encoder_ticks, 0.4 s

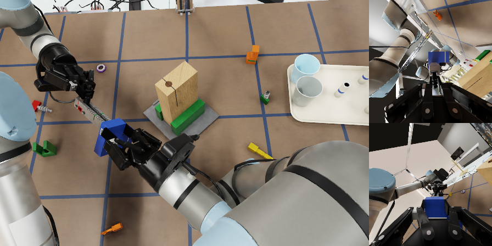R joints 126 -48 122 -258 -77 46, 420 157 238, 67 74 6, 55 -45 -71, 55. L joints -76 -144 -54 -168 63 -40, 518 234 241, -76 -65 8, 44 -60 -67, 17. Camera 170 -22 809, 41 3 -91, -2 -100 -4
3476,1502,3437,-885,1171,2568,55,1180,411,1438,141,2760,1595,17

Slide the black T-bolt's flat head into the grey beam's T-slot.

3476,1502,3437,-885,1171,2568,13,1177,419,1423,147,2757,1595,0
